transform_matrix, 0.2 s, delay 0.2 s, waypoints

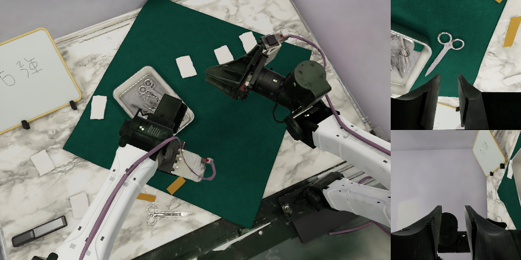R 367 -140 249, 80 60 -2, -2 -1 -100, 34. L 284 66 101, -1 2 -100, -75 67 2, 28. Camera 155 -2 774, 21 -9 -97, -40 -91 0
right matrix: 0.604 -0.015 0.797 0.367 -0.797 -0.006 0.604 -0.140 -0.004 -1.000 -0.016 0.249; gripper: 0.034
left matrix: -0.665 -0.746 -0.015 0.284 -0.747 0.665 0.015 0.066 -0.002 0.021 -1.000 0.101; gripper: 0.028

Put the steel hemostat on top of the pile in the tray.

right matrix: 0.604 -0.017 0.797 0.366 -0.797 -0.006 0.604 -0.139 -0.006 -1.000 -0.018 0.248
left matrix: -0.539 -0.842 -0.012 0.223 -0.842 0.539 0.014 0.073 -0.005 0.018 -1.000 0.094; gripper: 0.029
